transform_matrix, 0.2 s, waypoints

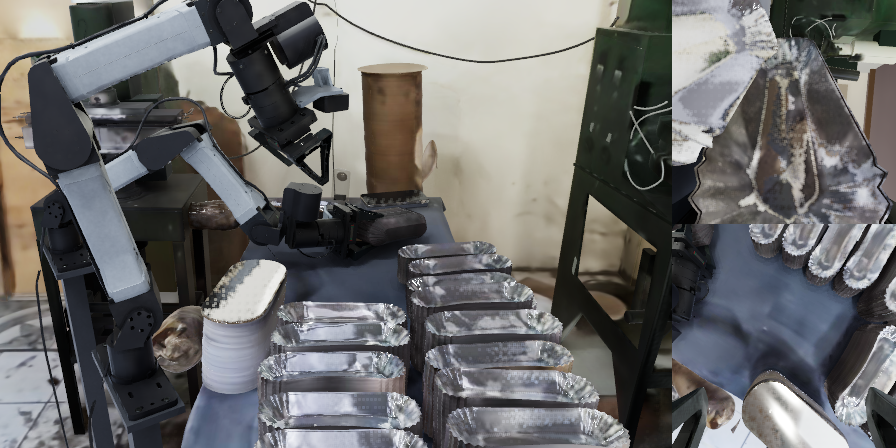R 273 -307 295, 45 2 -89, -2 -100 -3, 98. L 551 -116 59, 98 -13 -12, 13 4 99, 59. Camera -151 -1054 554, 50 78 -38, 84 -54 0
right matrix: 0.894 -0.023 0.447 0.273 -0.035 -0.999 0.019 -0.307 0.446 -0.032 -0.894 0.295; gripper: 0.098
left matrix: 0.127 0.131 0.983 0.551 0.991 0.036 -0.132 -0.116 -0.053 0.991 -0.125 0.059; gripper: 0.059

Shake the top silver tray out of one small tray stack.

right matrix: 0.894 -0.022 0.447 0.273 -0.035 -0.999 0.019 -0.307 0.446 -0.033 -0.894 0.295
left matrix: 0.158 0.098 0.983 0.522 0.901 -0.422 -0.103 -0.135 0.405 0.901 -0.155 0.063; gripper: 0.052
